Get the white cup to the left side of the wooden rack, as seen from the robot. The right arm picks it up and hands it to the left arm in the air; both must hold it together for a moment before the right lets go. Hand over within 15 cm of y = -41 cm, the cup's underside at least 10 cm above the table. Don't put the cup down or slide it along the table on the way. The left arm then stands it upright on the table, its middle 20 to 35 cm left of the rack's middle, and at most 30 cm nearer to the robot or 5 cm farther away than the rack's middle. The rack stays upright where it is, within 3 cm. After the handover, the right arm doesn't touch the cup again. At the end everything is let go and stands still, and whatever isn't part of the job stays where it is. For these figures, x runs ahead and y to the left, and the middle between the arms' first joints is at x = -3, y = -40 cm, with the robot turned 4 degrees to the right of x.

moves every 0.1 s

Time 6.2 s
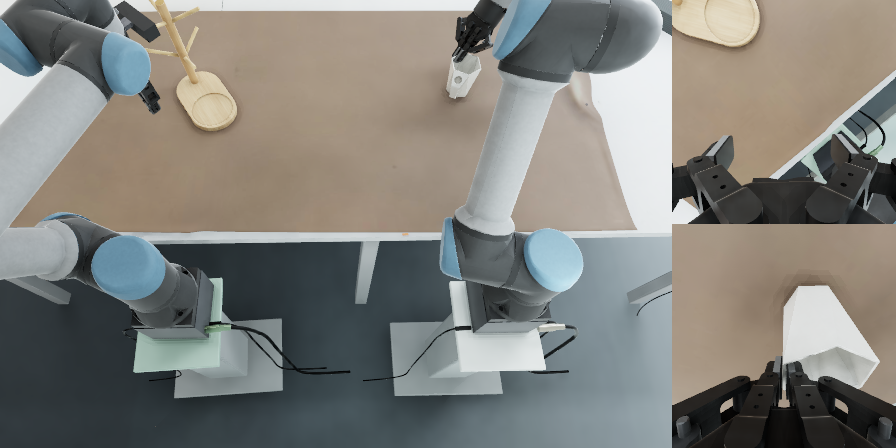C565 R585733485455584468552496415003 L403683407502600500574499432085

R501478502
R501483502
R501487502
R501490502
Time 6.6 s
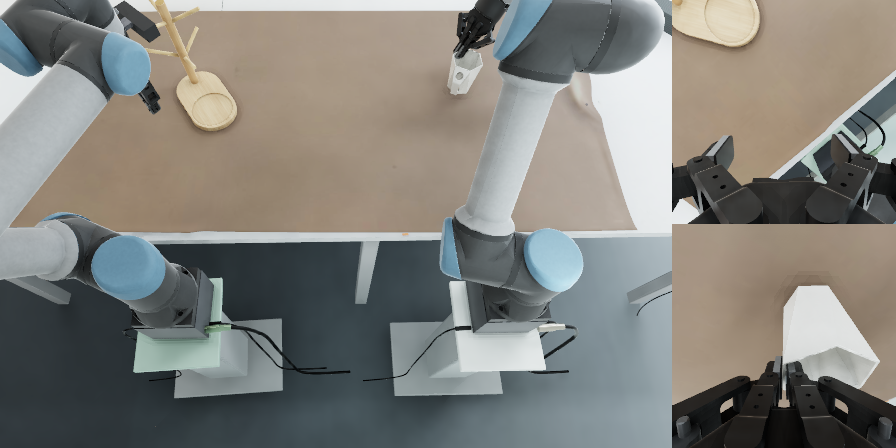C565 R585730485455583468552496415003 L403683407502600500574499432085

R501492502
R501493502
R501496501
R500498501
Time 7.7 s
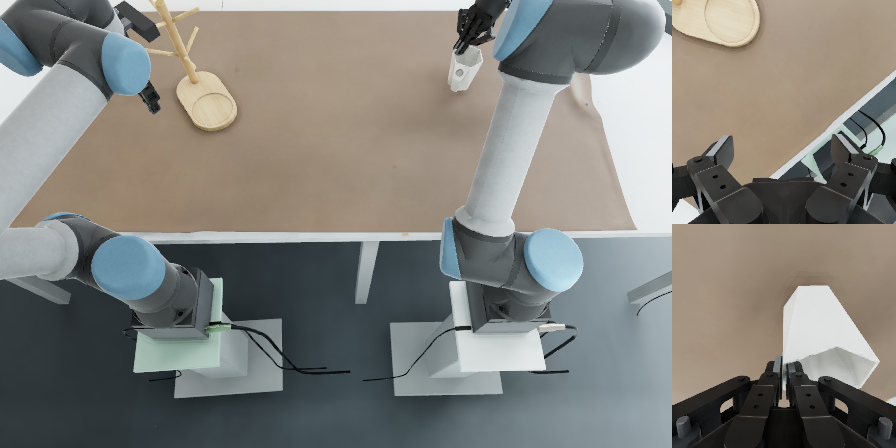C565 R584728486455584469552497415003 L403683407502600500574499432085

R434483484501506497497
R409476474501508496497
R387470462502510495497
R407476466502508496497
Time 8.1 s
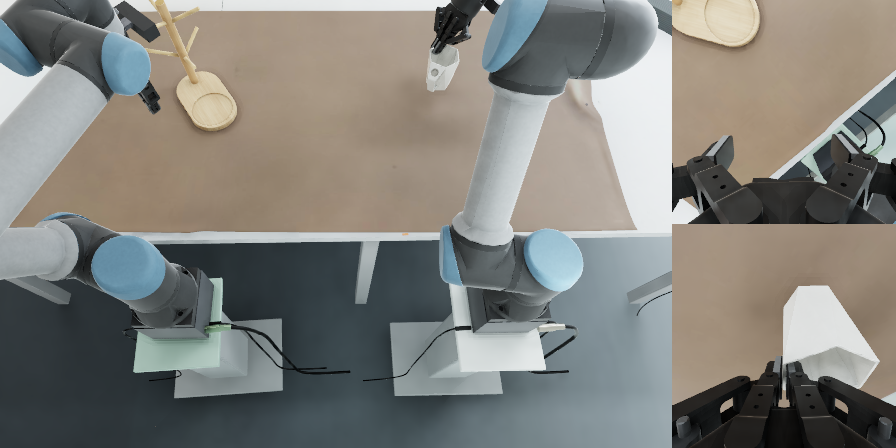C565 R568723482456586473548496412003 L403683407502600500574499432085

R396472455502509497497
R388469443502510498497
R410475451501508499497
R400472437501510500497
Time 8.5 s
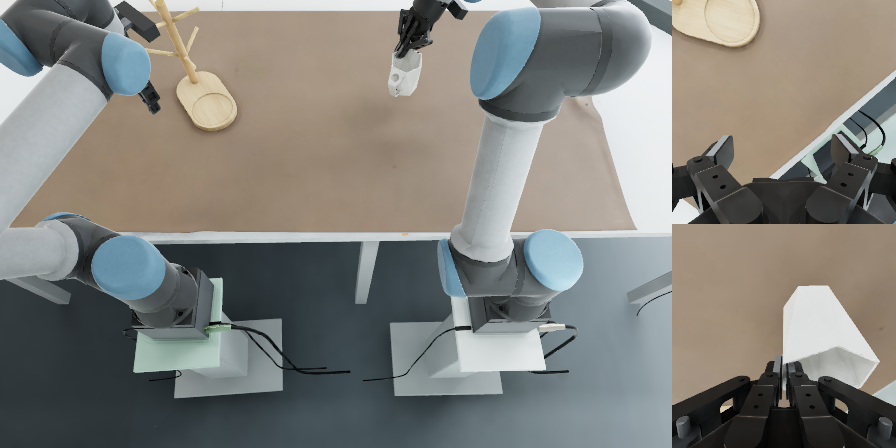C565 R542716472457587478541497409003 L403683407502600500574499432085

R396470425500510501497
R417476437500508501497
R413474425499509502497
R416474417499509503497
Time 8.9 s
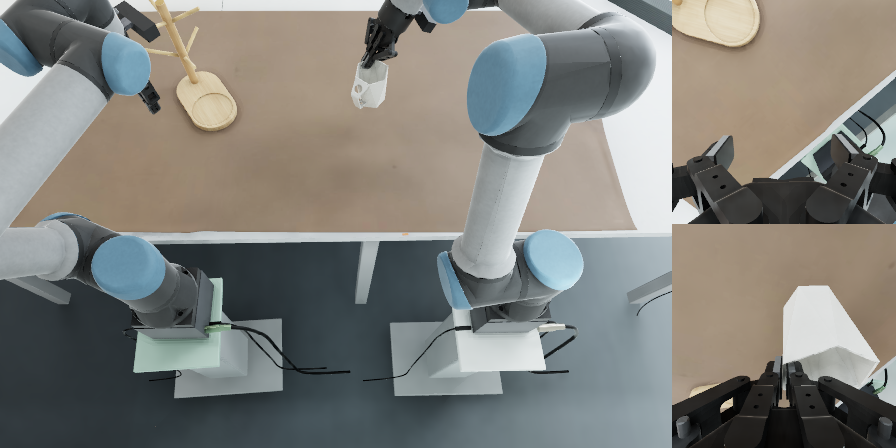C565 R517708454455587482533498405003 L403683407502600500574499432085

R417473410498509504497
R423475409498508504497
R437479418498507504497
R454485436498505503497
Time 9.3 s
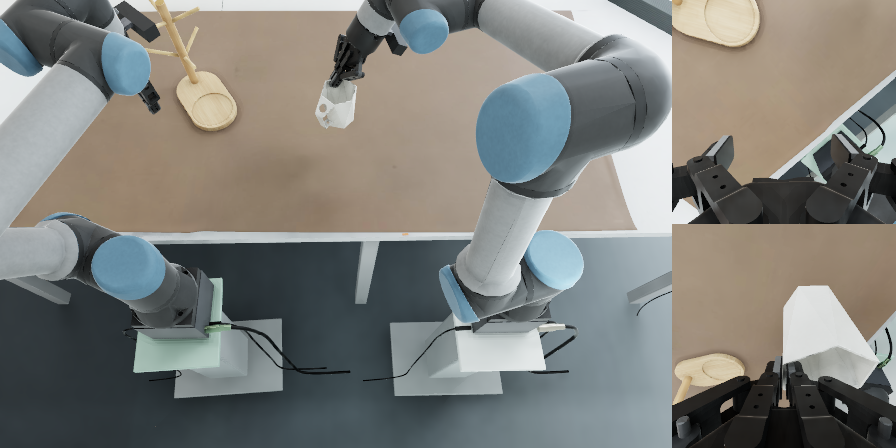C565 R499702434451586485526498403003 L403683407502600500574499432085

R471491456498503502497
R484496474
R492499485
R496500492
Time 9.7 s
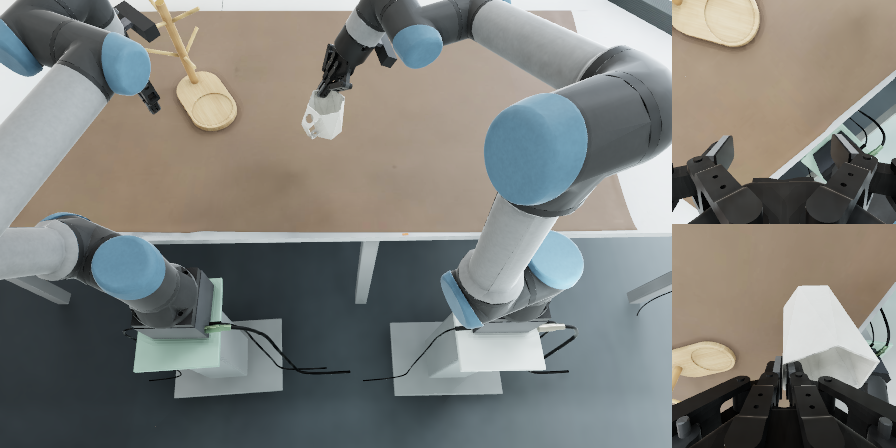C565 R494700426449585485524497403003 L403683407502600500574499432085

R498501495
R499502497
R500502498
R500502499
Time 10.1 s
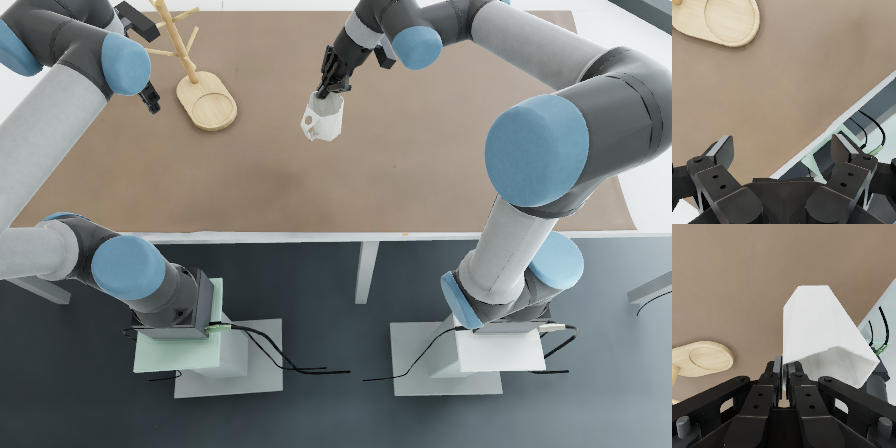C565 R493700425449585485524497403003 L403683407502600500574499432085

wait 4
L505501503501501499500
L521503511503504498500
L545507522506509495500
L574510531510514492500
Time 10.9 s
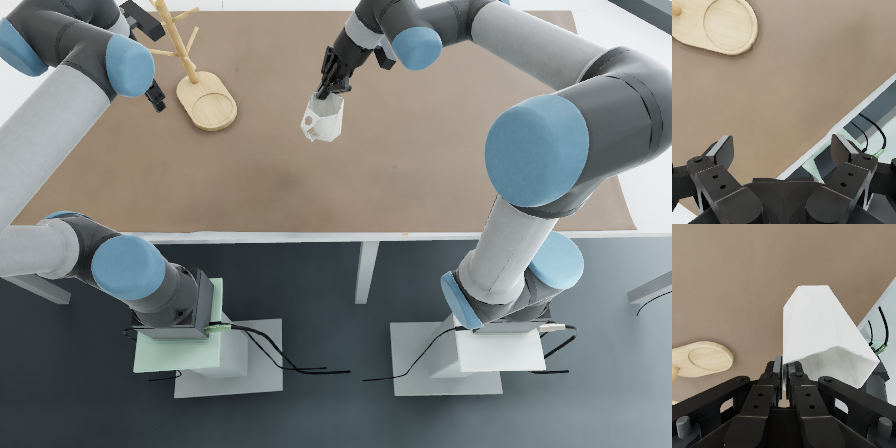C565 R493700425449585485524497403003 L408683409504600502572499430085

L604513536513519488500
L630515533515524484500
L608512523512520487500
L622511513513522484500
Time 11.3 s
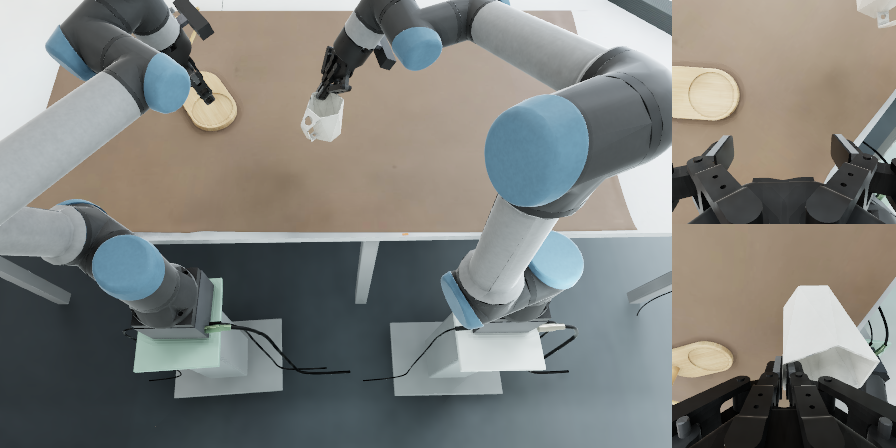C565 R493700425449585484524497403003 L434686417516598512559501419085

L631510500512524483500
L605508496510519486500
L615507485509521484500
L615506474508522483500
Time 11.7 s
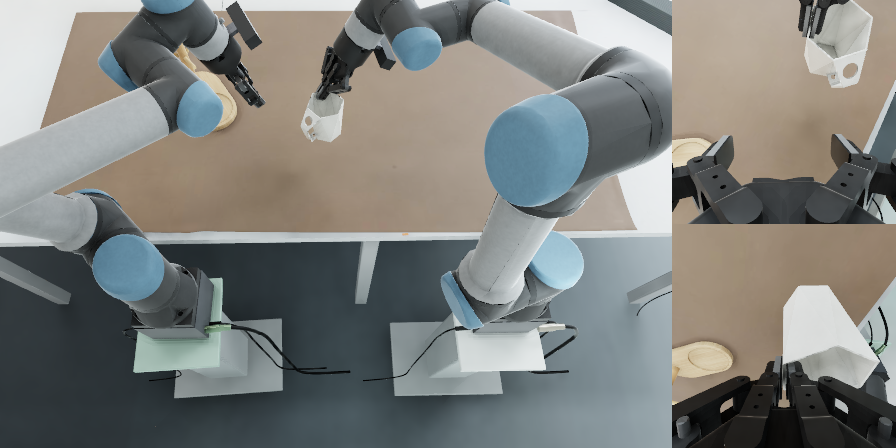C565 R493700425449585484524497403003 L458688418529594517545502411085

L615505465508522482500
L604504461507521483500
L581503465505516487500
L553502475503511491500
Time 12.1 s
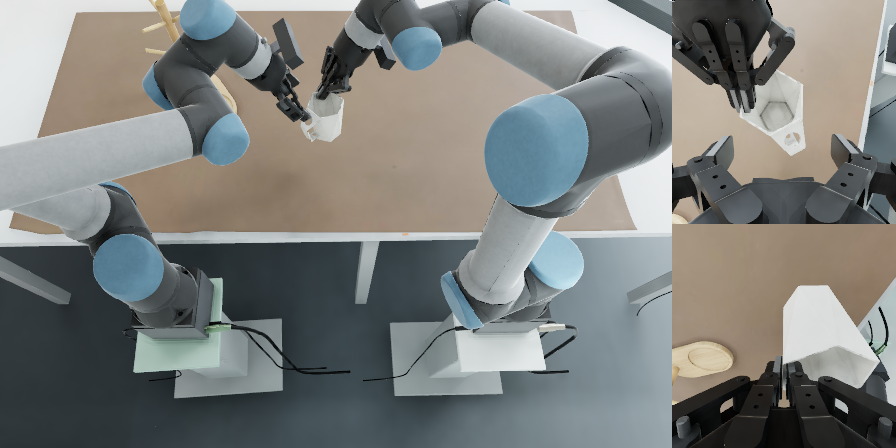C565 R493700425449585484524497403003 L486689409546587516528503404085

L531501484501506495500
L516501491500503497500
L508501496
L504501498
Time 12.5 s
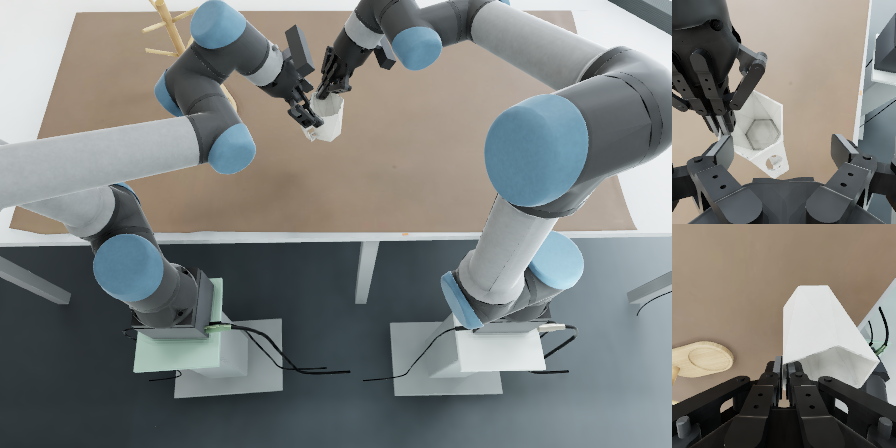C565 R493700425449585485524497403003 L492689407549586515525503403085

L502501499
hold
hold
hold
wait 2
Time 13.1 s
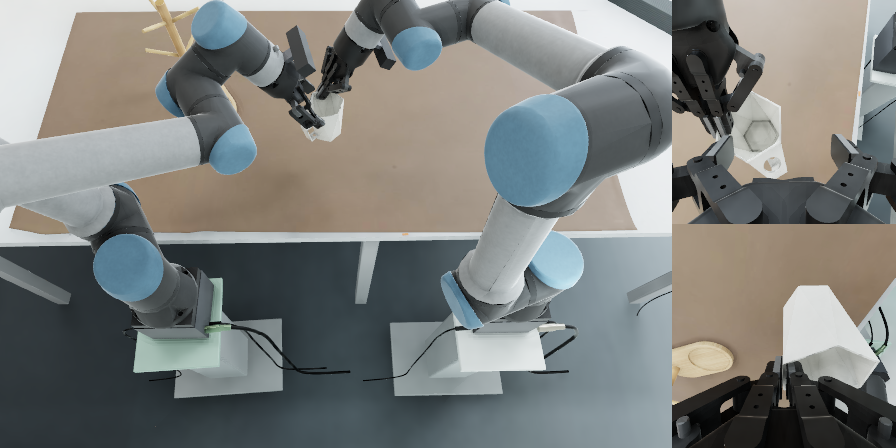C565 R493700425449585485524497403003 L492689406550586514524502403085

L502504502501500500460
L504508503501500500460
L506511504501500500460
L507513505
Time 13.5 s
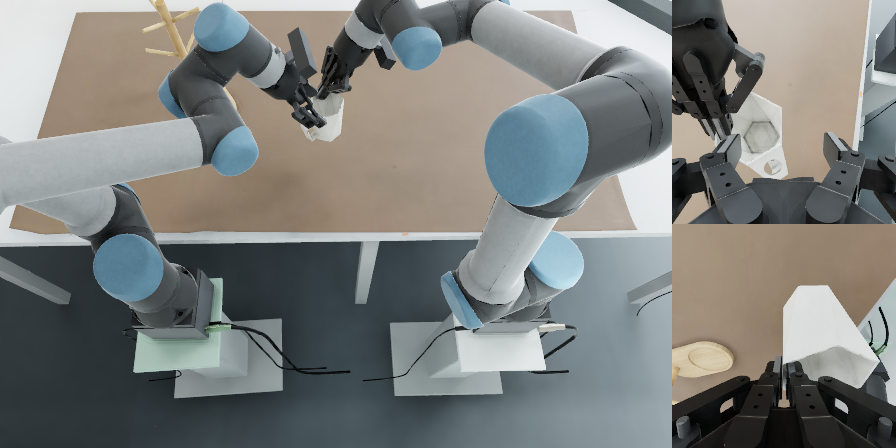C565 R493700425449585485524497403003 L493691407550586515524503403066

L506511504501500500460
L506511504501500500464
L506511503501500500477
L506511503501500500478
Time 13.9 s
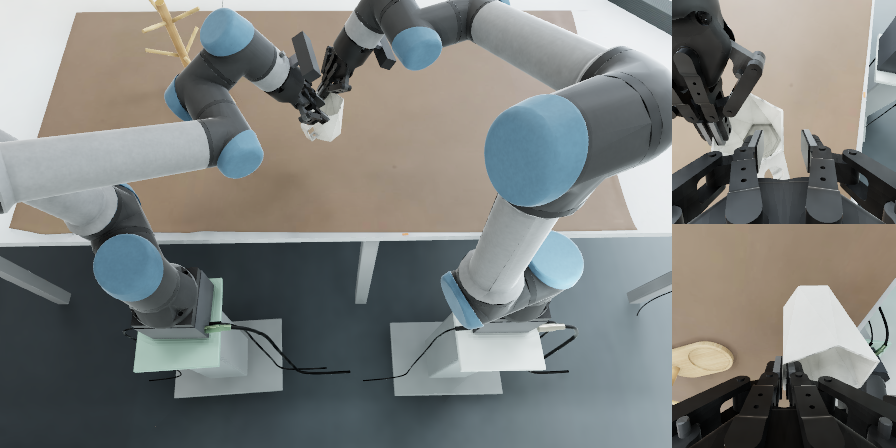C565 R493700425449585485524497403003 L495693408550585515524503403029

L506510503501500501489
L505510503
L505509502
L505508502
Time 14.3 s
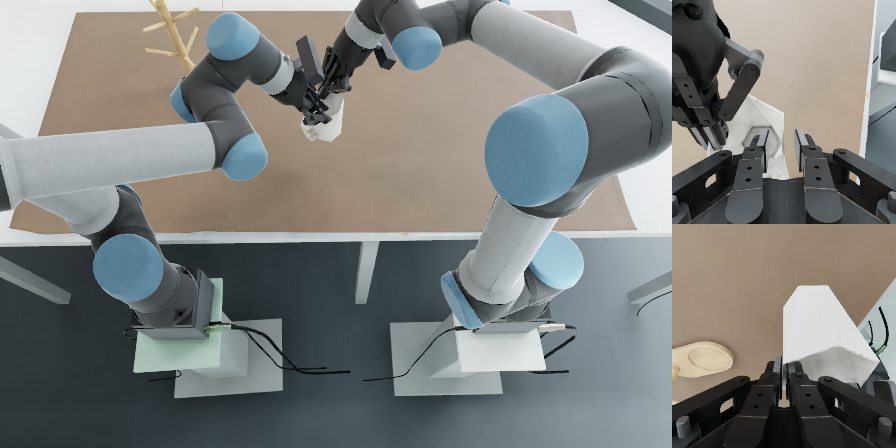C565 R493700425449585485524497403003 L496696408549586516524504403023

L504507502
L504506502
L503506502
L503505502
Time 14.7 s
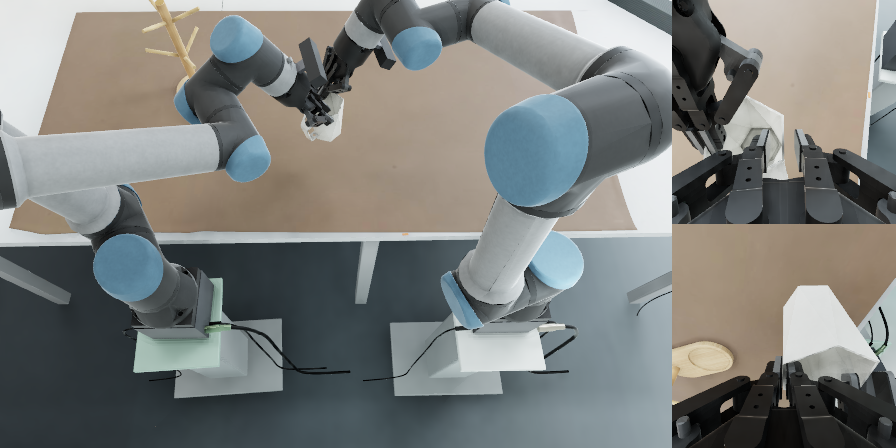C565 R493700425449585485524497403003 L497698408549586516524504403023

L503505501
L502504501
L502504501
L502504501
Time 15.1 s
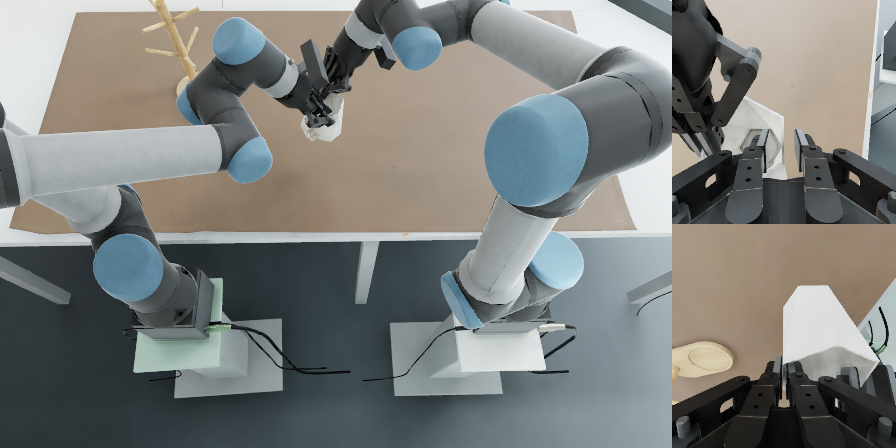C565 R493700425449585485524497403003 L498699409549586516524504403023

L502504501
L502504501
L501503501
L501503501
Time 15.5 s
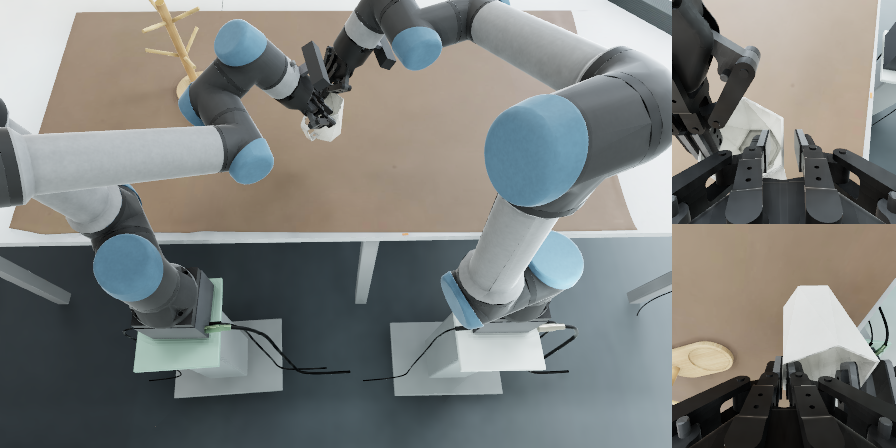C565 R493700425449585485524497403003 L498700409549586516524504403023

L501503502
L502503502
L502503502
L502503501
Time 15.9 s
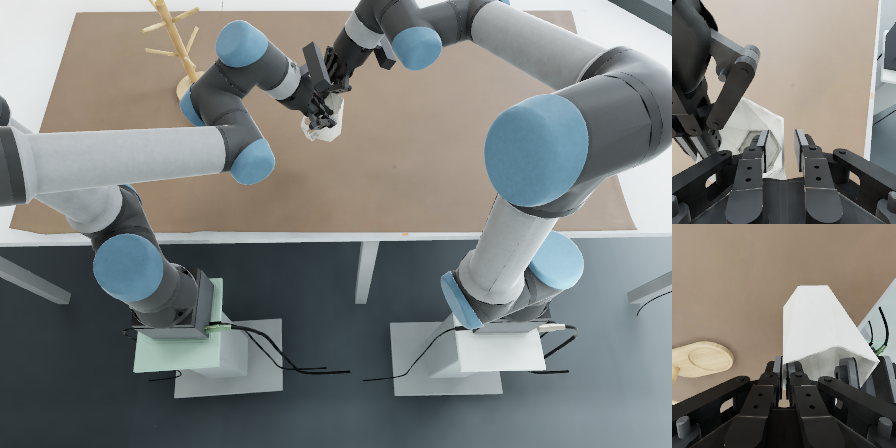C565 R493700425449585485524497403003 L498700409549586516524504403023

L501502501
L501501501500500500477
L500501501500500500477
L500500501500500500477
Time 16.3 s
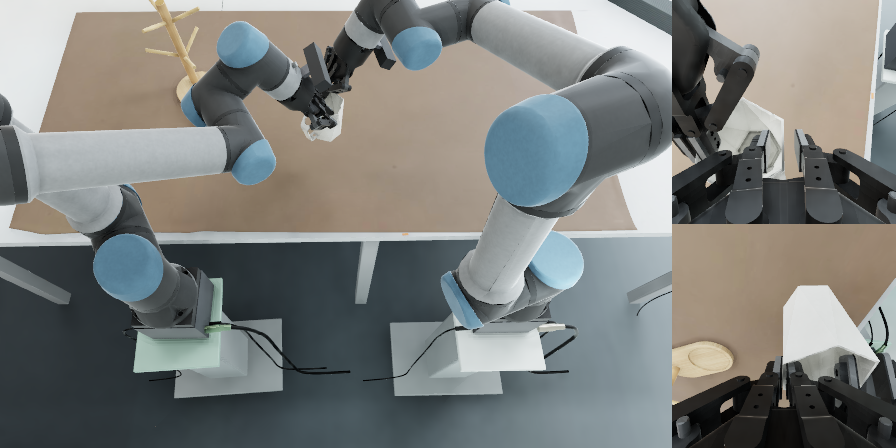C565 R493700425449585485524497403003 L499701409549586516524504403017

hold
L500500501500500500489
hold
hold
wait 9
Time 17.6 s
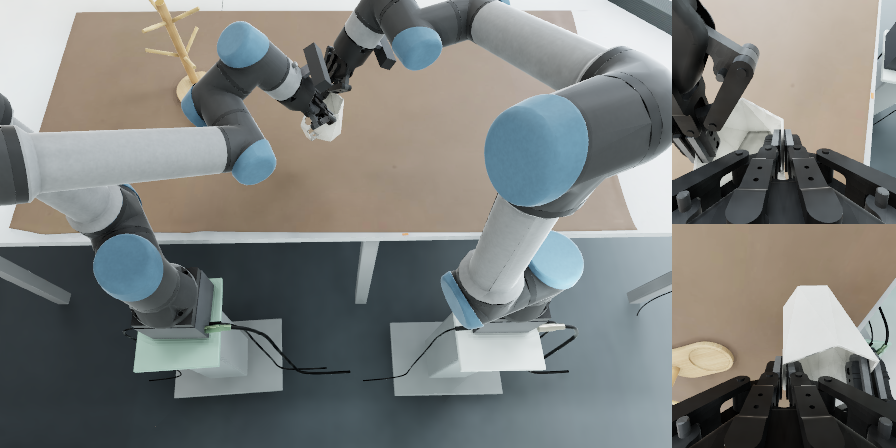C565 R493700425449585485524497403003 L499701409549586515524504403003

R500500500500500500518
R500499500500500500518
R501498500500500500518
R502497500500500500518
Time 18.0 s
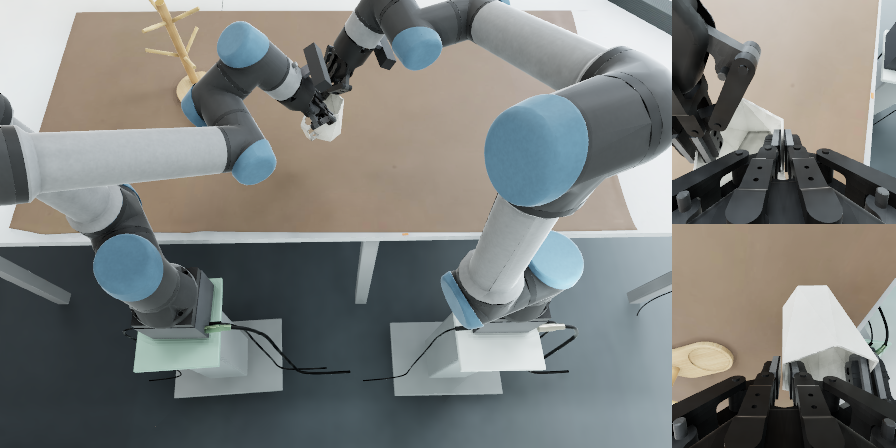C565 R493700425449585484524497403009 L499701409549586515524504403003

R504492501500500500513
R507488502
R509483504
R511481505
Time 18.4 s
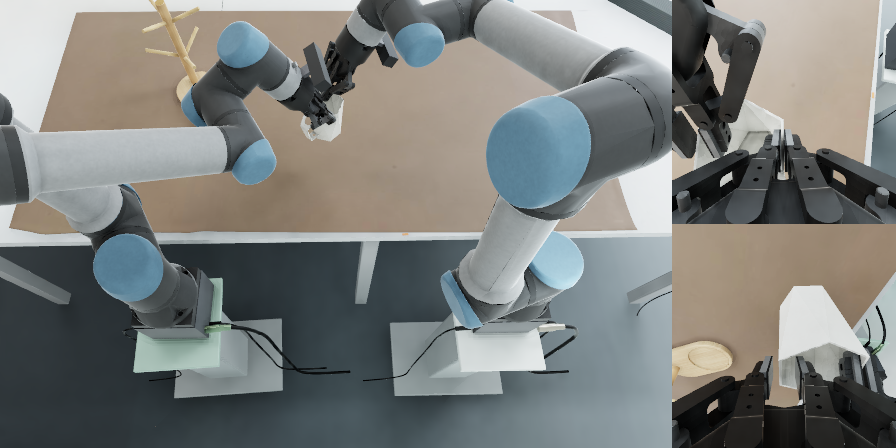C565 R494698425449585484524496403021 L499701409549586516524504403003

R512479506501500500540
R513478506501500500540
R514477506501500500540
R514477506501500500540
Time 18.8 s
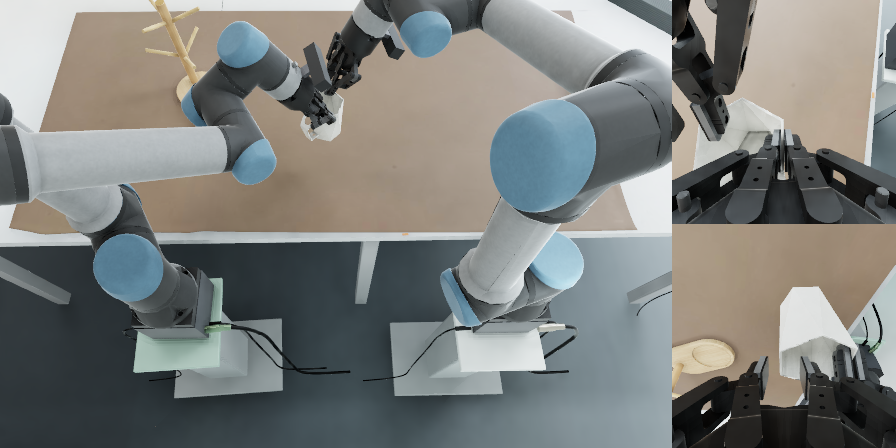C565 R497694426449585484524496403029 L499701409549586516524504403003

R511482505501500500540
R508487504501500500540
R505492503501500500528
R503495502501500500524
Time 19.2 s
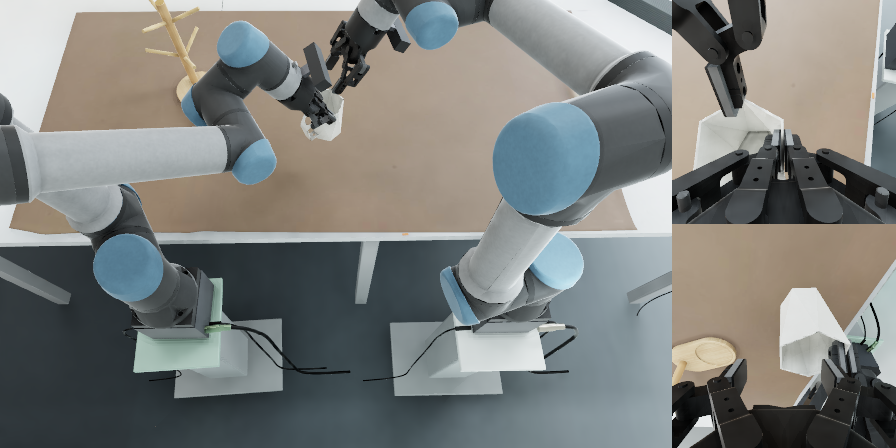C565 R499690427449585484524496403071 L499701409549586516524504403003

R501497502500500500520
R500499501500501500509
hold
hold
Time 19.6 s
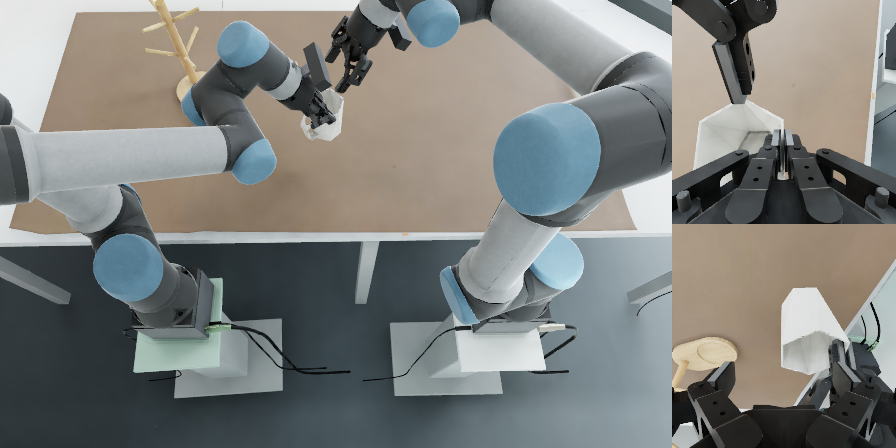C565 R500689427449585485524497403085 L499701409549586516524504403003

hold
hold
hold
R500502499
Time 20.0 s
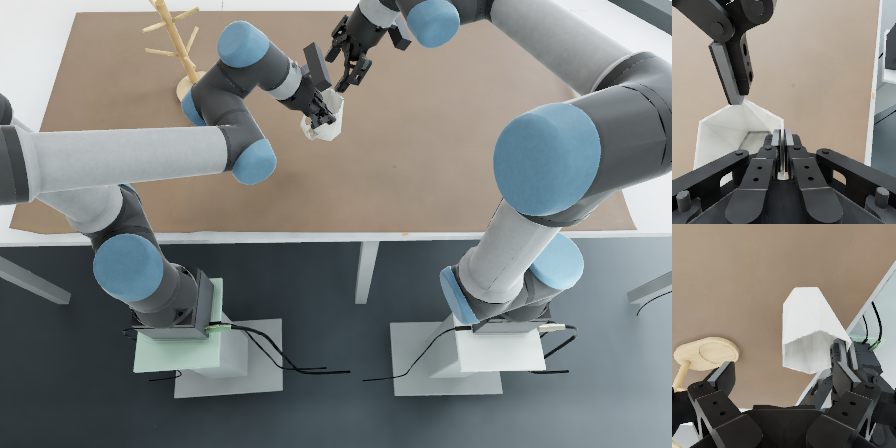C565 R500689427449585485523497403085 L499701409549586516524504403003

R500502499
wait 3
L498500502
L490502508500499500497
L477506518500498501497
L461510530500496502497
L443515540500495503497
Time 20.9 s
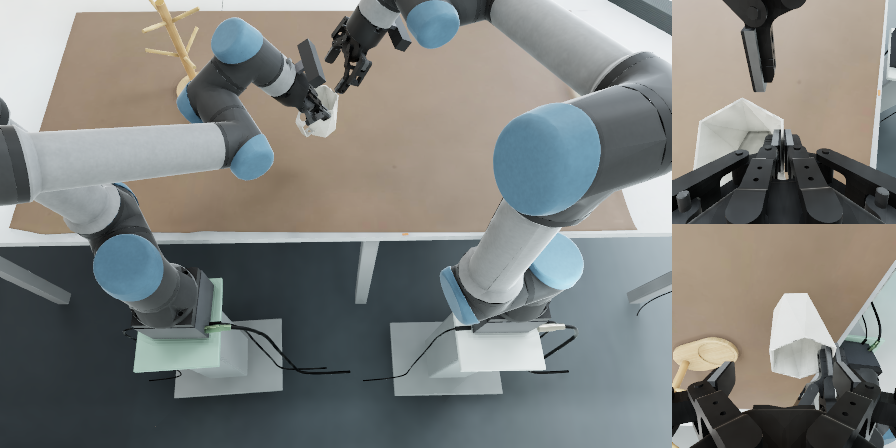C565 R500690427449585485524497403085 L494701413548586517526504403003

L424521549499493504497
L406525554499492505497
L389529555498490505497
L409524541498492504497
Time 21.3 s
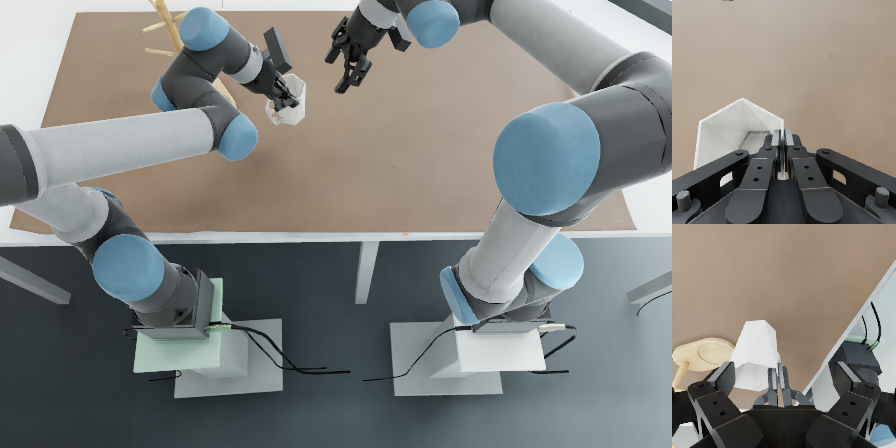C565 R500690427449585485524497403085 L474706426545587519531505405003

L398526538498491504497
L387527533498491503497
L368530529497489503497
L392525520498491502497
